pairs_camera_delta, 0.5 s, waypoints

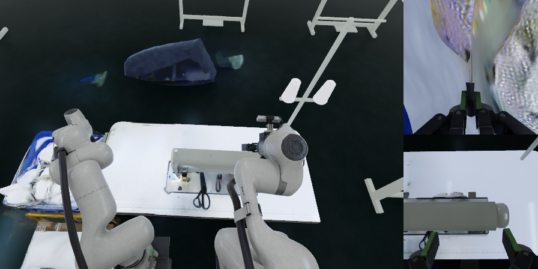R 228 54 920, -3 6 100, 100 2 3, 90. L -658 127 1427, 8 73 68, -94 -16 29, 14. Camera 1197, 2 -54 -84

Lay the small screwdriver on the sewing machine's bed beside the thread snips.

R: grip=+1 | L: position x=+1 y=-28 z=-7 rotation rx=+0.2 ry=-0.2 rz=+0.1 grip=-14
